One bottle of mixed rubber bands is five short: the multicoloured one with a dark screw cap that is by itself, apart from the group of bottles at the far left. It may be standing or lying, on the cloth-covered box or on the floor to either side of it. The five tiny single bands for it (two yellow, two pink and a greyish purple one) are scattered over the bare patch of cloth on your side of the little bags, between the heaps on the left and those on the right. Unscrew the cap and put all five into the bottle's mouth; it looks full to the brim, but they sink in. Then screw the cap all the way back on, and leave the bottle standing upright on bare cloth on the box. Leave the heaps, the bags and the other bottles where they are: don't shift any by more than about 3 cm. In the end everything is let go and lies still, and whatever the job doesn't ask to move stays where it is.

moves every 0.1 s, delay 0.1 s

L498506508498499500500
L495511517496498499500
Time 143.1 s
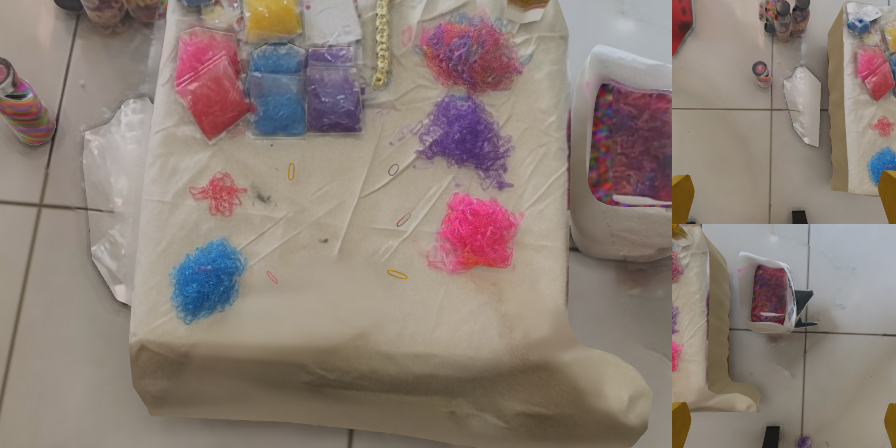C571 R597646316502590543600501494093 L421642328504587548600499494093

L490526536491496499495
L485534552489494499495
L483540561490493499494
L481542562491492500500
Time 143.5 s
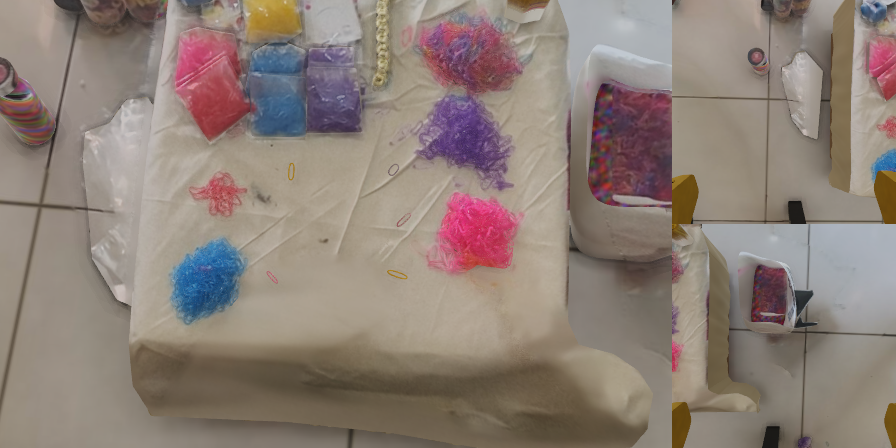C571 R597646316502590543600501494093 L419653339505594535600496497088

L482546556492492501494
L483549553492492501495
L484555547492492501494
L484558543491492502500
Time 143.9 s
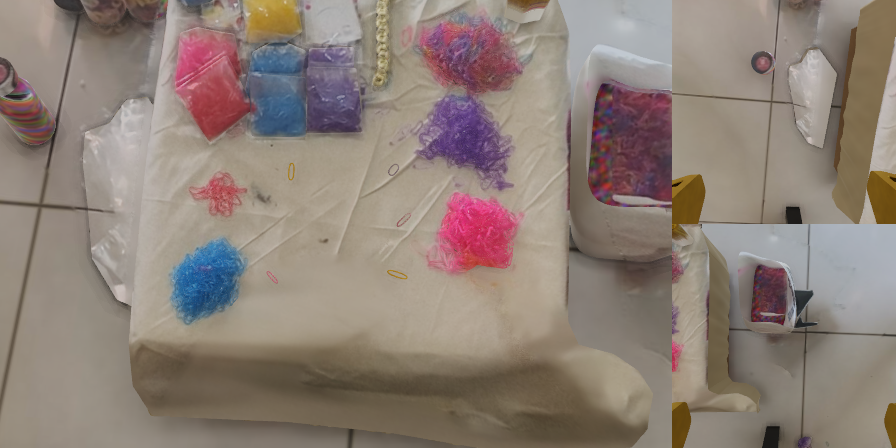C571 R597646316502590543600501494093 L415672356505598521600494503081

L485562537491492502494
L486564534492493502500
L487568528492493502494
L489570524492494503500
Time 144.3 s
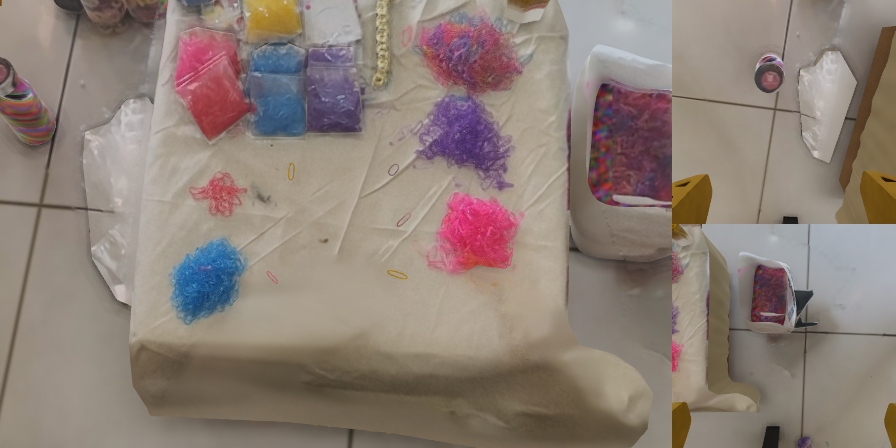C571 R597646316502590543600501494093 L412696367504600508599495509073

L491567518493494503495
L492563514494495503500
L493545510497496503500
L494531508499497503500
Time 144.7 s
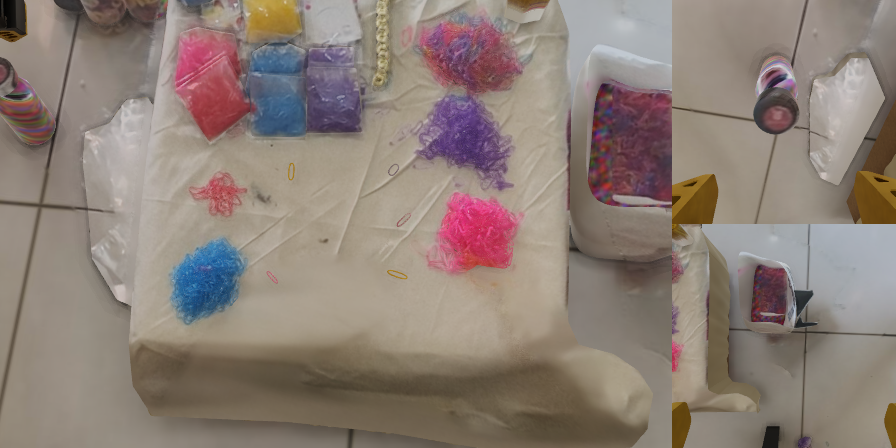C571 R597646316502590543600501494093 L410719371503600498599497514068

L495513507501498502500
L496506504
L497505500
L498505498498498501500
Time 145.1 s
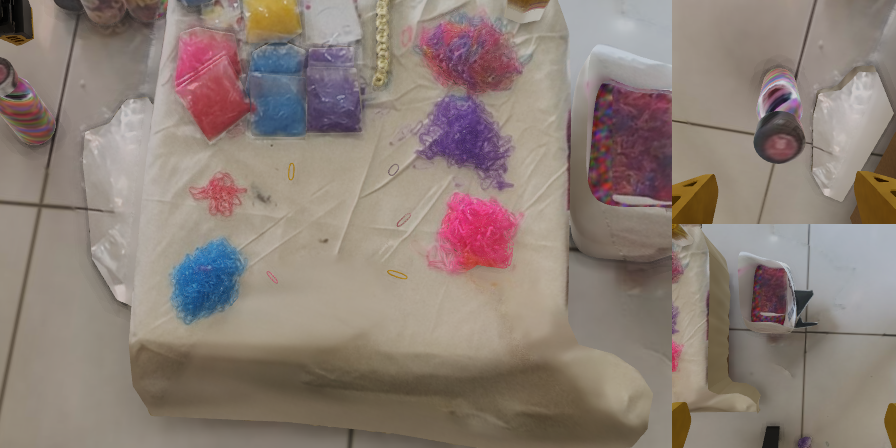C571 R597646316502590543600501494093 L409723373502600501599498515068

L498505498497498501500
L499505498497499501500
L499505498497499501500
L498503498
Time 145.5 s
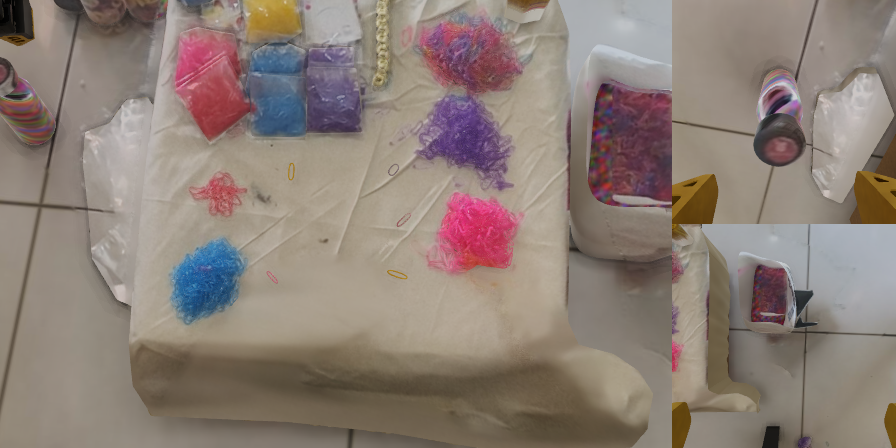C571 R597646316502590543600501494093 L409724373502600500599498515068

L498501498
L498501498
L498501498
L498501498
L499501498
L499501498
L499501498
L499501498
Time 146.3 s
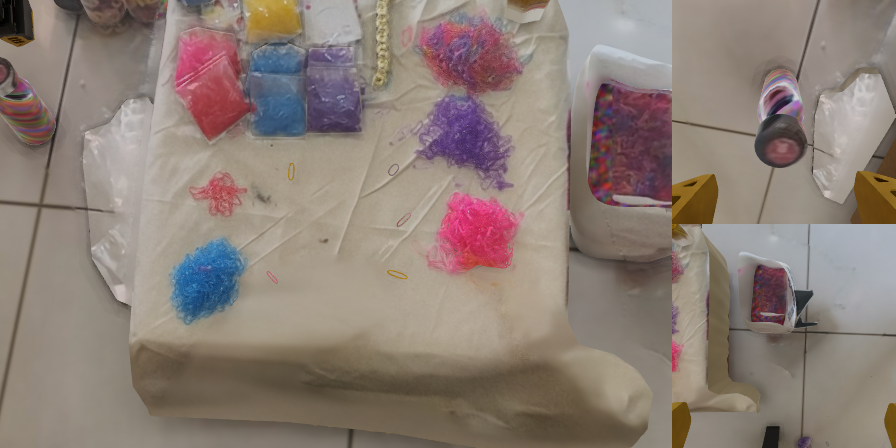C571 R597646316502590543600501494093 L409724373501600500599499515068

L499501498
L499501497
L500501496
L500501495
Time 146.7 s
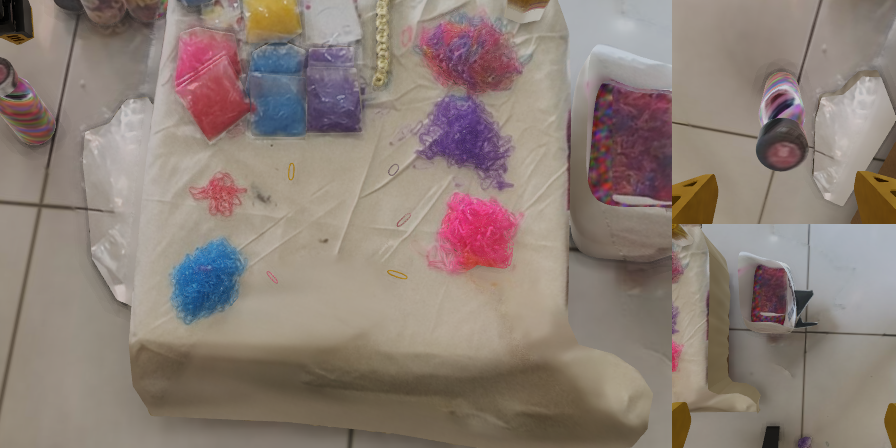C571 R597646316502590543600501494093 L409724374501600500599499516068

L500501495
L500501495
L500501495
L500501495
L500501495
L501500496
L501500498
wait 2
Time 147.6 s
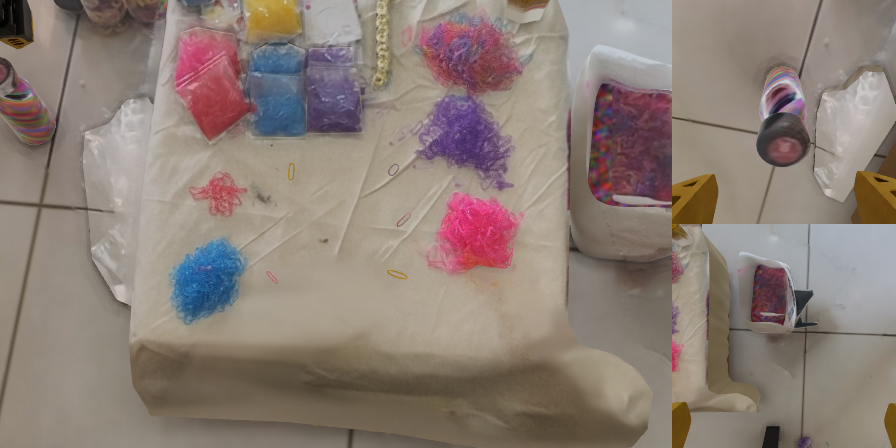C571 R597646316502590543600501494093 L409724373501600498599499516068

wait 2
L500507497
L500515494
L501525492
L501532492
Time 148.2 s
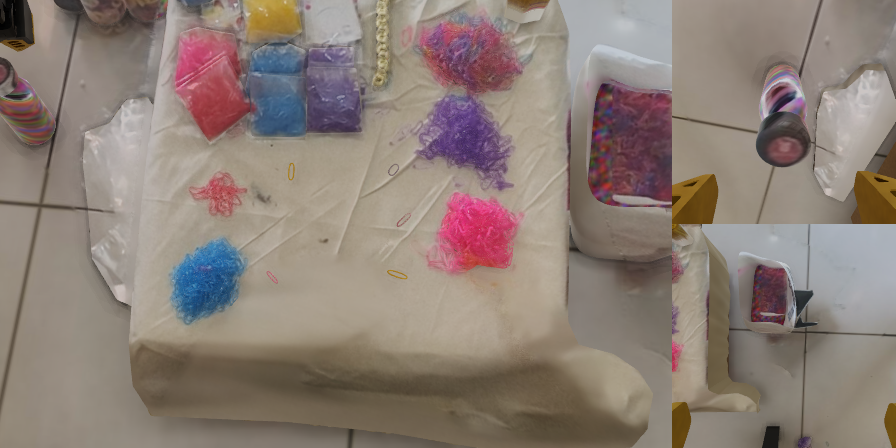C571 R597646316502590543600501494093 L409726372501600497599500516068

L500532498
L499531503504500501500
L499527504504500501500
L499522503503500501500
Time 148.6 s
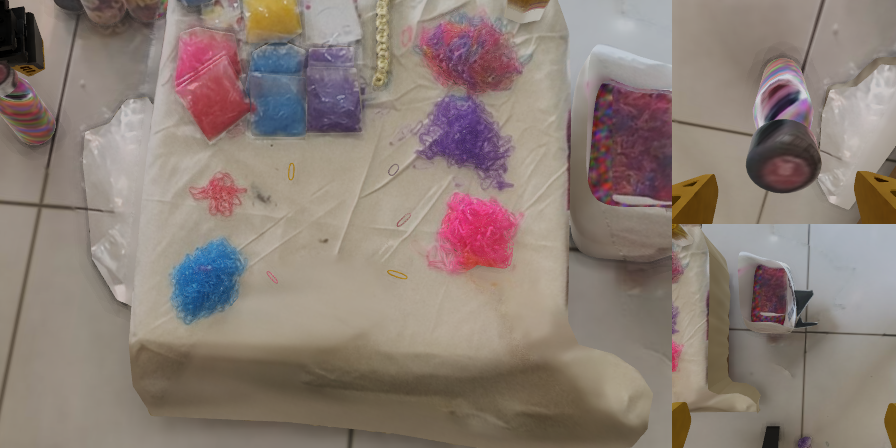C571 R597646316502590543600501494093 L409734369501600496599500516068

L499514503503500501500
L499509502
L500507501
L500507500
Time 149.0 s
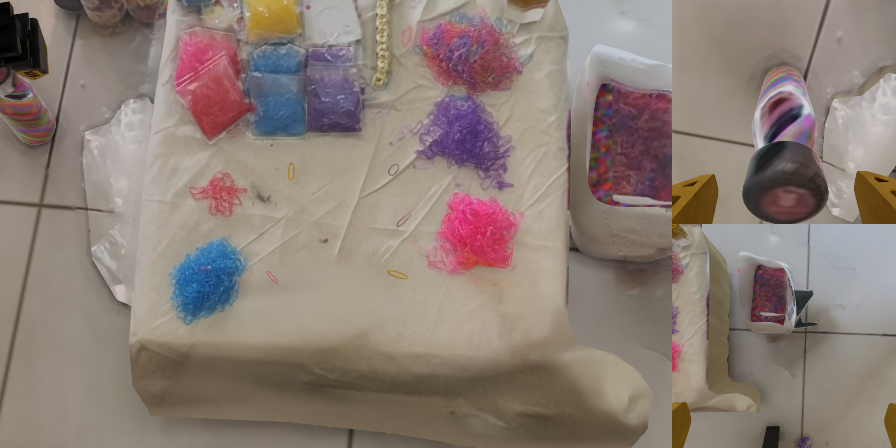C571 R597646316502590543600501494093 L409737370501600497599500516068

L500507499
L500506499
L500507499
L501507498
L501506499
L501507498
L500506498
L500506498
L500506498
L500506499
L500506499
L500505499
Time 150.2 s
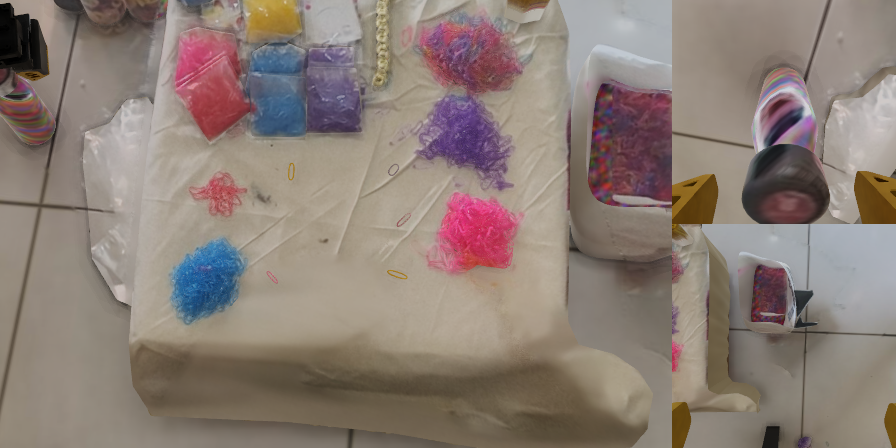C571 R597646316502590543600501494093 L409738370500600498599500516068

L500504500
L500504499
L501503500
L501503500
L500503500
L500503499
L500503499
L500503499
L500503500
L500503500
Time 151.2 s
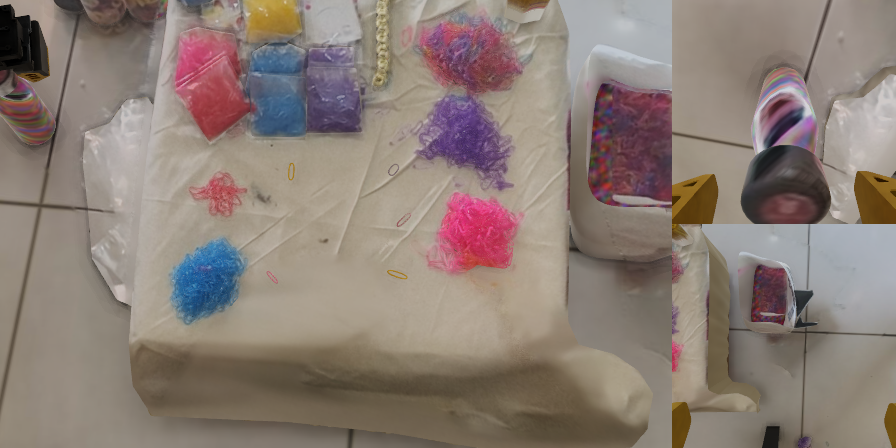C571 R597646316502590543600501494093 L409738370500600498599500516068

L500502500
hold
hold
hold
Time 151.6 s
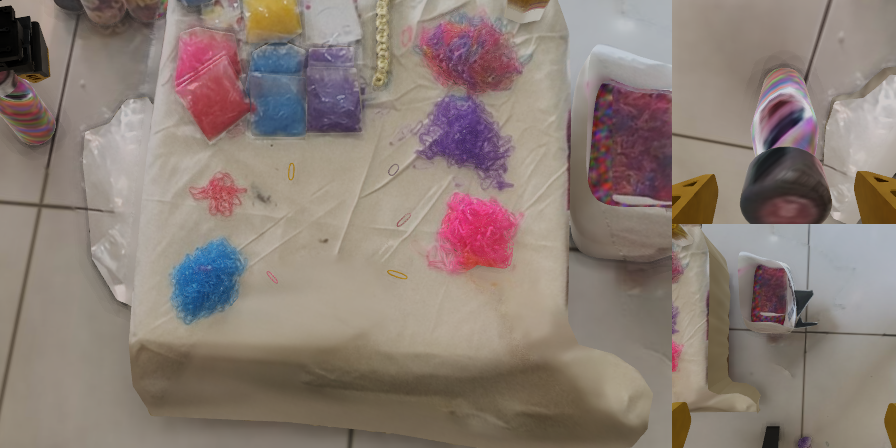C571 R597646316502590543600501494093 L409738370500600498599500516068

hold
hold
hold
hold
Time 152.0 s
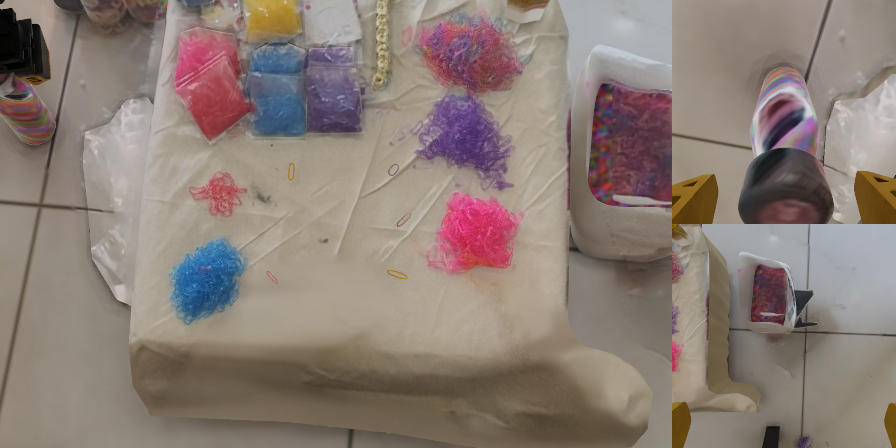C571 R597646316502590543600501494093 L409739370500600498599500516068

hold
hold
hold
L500499500500500500460
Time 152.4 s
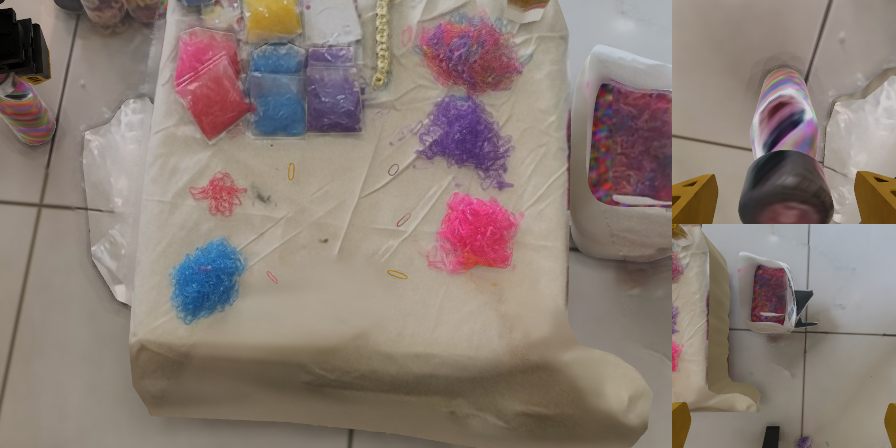C571 R597646316502590543600501494093 L409739370500600498599500516068

L500499500500500500460
L500499500500500500460
L500499501500500500463
L500499501500500500463
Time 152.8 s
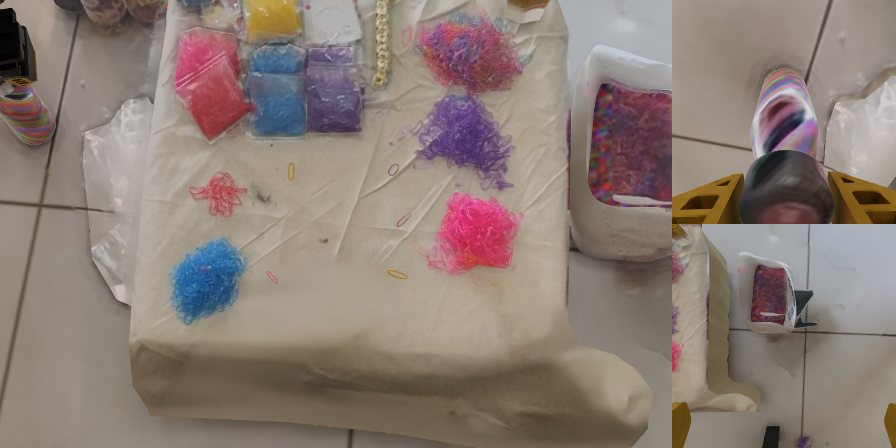C571 R597646316502590543600501494093 L409739370500600498599500516039

L500499501500500500463
L500488500
L500478500
L500454500
L500430500
L500406503
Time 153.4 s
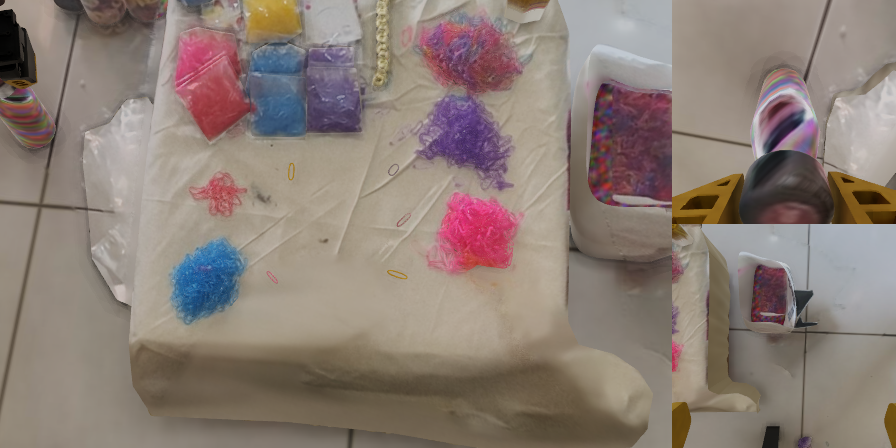C571 R597646316502590543600501494093 L409738368501600496599500516039

L499390507504500500490
L504386502506502501490
L511392491505504500490
L529404478504511501490
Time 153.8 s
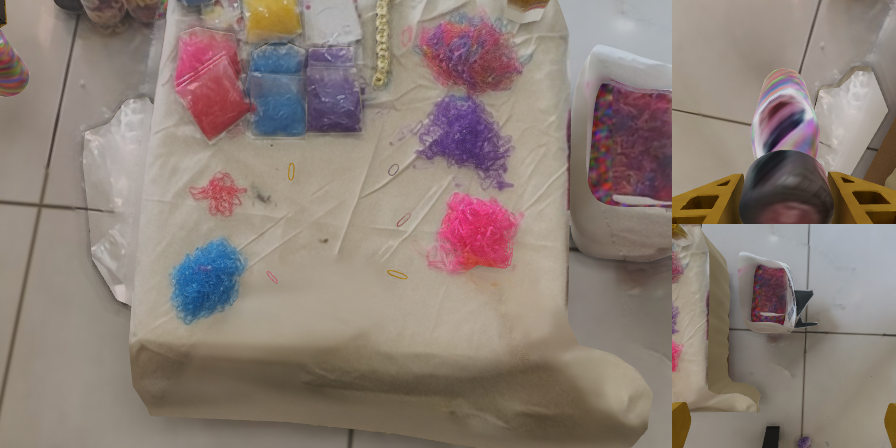C571 R597646316502590543600501494093 L409712373500600502599500516039

L544412474506518501490
L561422471508527502490
L569432468508533502490
L571445464507536502490
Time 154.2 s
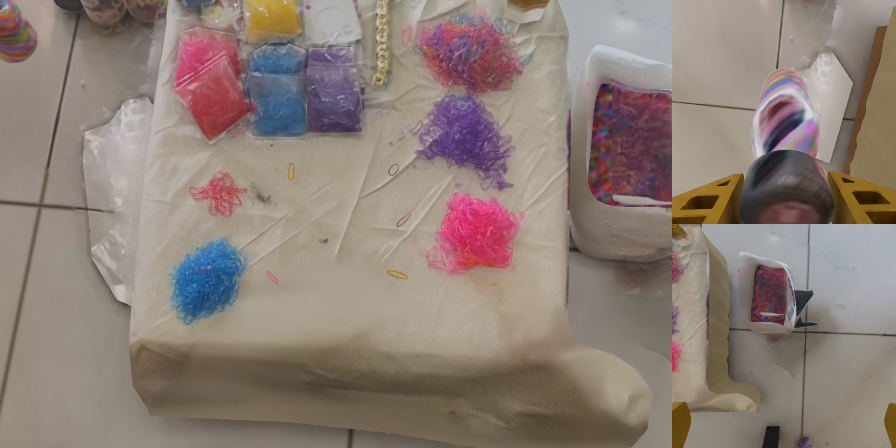C571 R597646316502590543600501494093 L422689368499600509600501499039

L569454463507537502490
R490504505502496501500 L566461457506539502490
R480508510504492502500 L564464454507541502490
R458515521510482503500 L561466450508543502490
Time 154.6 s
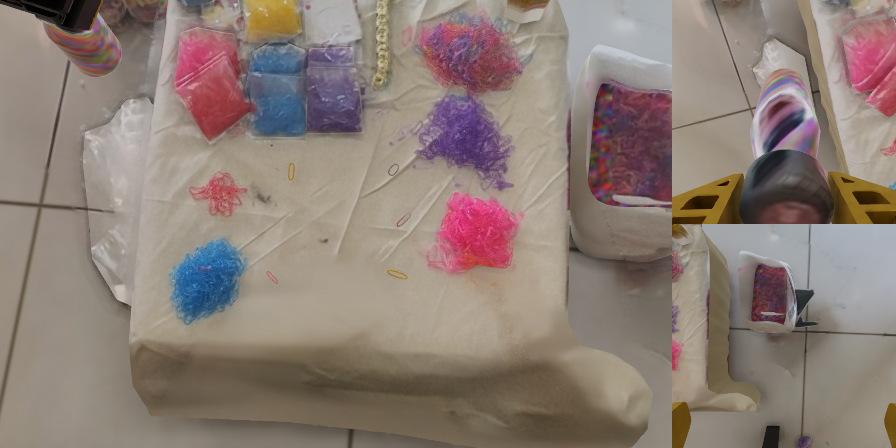C571 R595648316500591542600501497093 L448677353502599513590504457039

R441516530517475505500 L560468448509545502490
R427515531522470508500 L557472446510546501490
R422511530525468510500 L554475444510547501490
R419509524526467512500 L548480440510548501490
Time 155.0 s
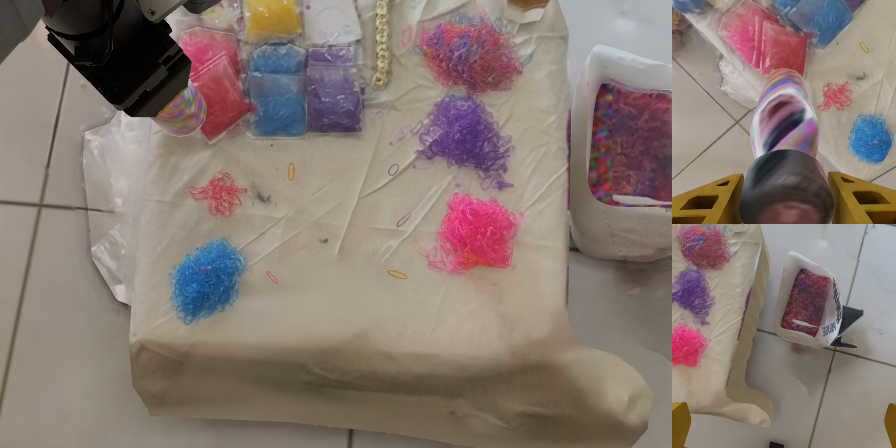C571 R578659321487588545598504520093 L465672336506599514565507425039

R416507519527467514500 L544483439510549500490
R415506508527466515500 L537487437511549500490
R414504500526466516495 L533489437511550499490
R417502489526466517494 L528492437511550498490
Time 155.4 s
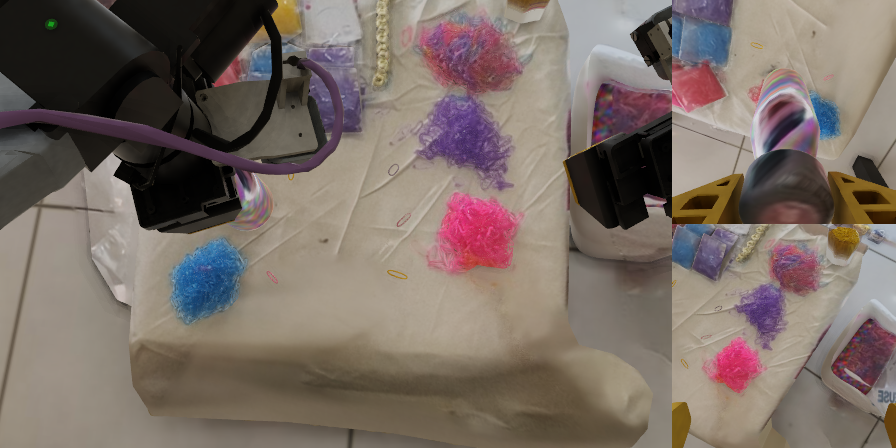C571 R553671323462579549585508552092 L478671313511598514520511403039

R419501482525466518500 L524495437511550497490
R425500471524466520500 L517499439510550497490
R428499464523466521500 L513502439510550496490
R435498454523466522500 L509505446509546496490
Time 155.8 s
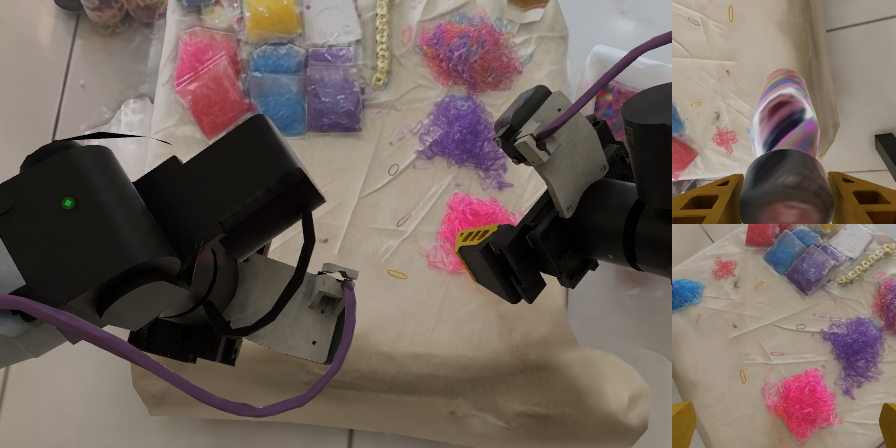C571 R528684312436565540558508581088 L483673287518598511462517409039

R439496448522466523500 L506508451509543495490
R447496441521467523500 L505506468507532495490
R453495438520467524500 L505503481506522494490
R463496439518470524500 L508496493504513493490
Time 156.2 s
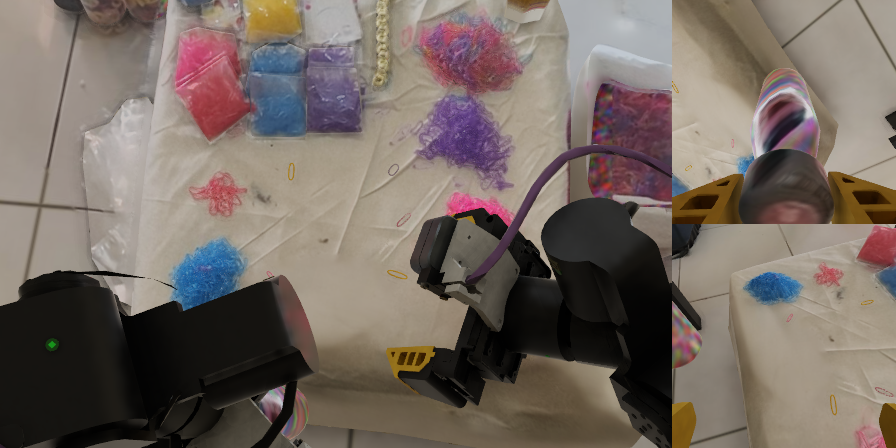C571 R514692295419554524531505595088 L482678274520598508434519428039

R471498442516473523500 L508493498504507493490
R478494459513480520500 L507491499503505493490
R482488473511486518500 L506491499502504494490
R485478490510492516500 L505491499502503494490
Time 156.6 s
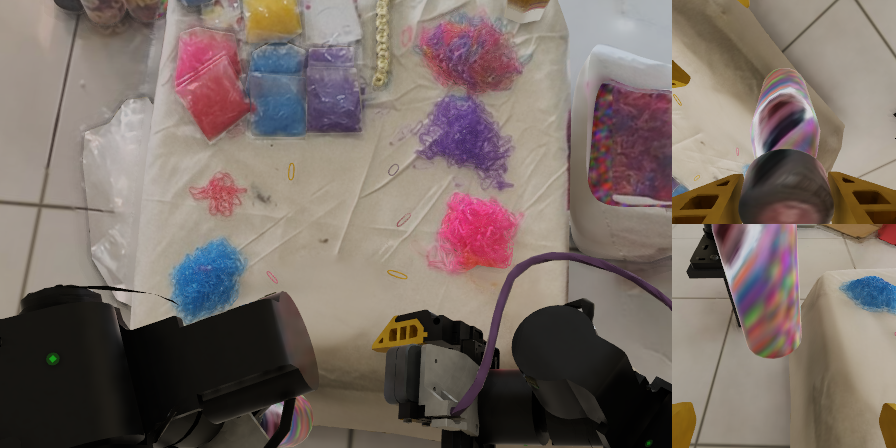C571 R507701276410544506507500600088 L482679273521597509430521432039

R488476496509495514500 L505491499502503494490
R491478498507496511500 L505491499502503494490
R494484497504496508500 L505492499502503494490
R496489496503496505500 L505492499502503494490
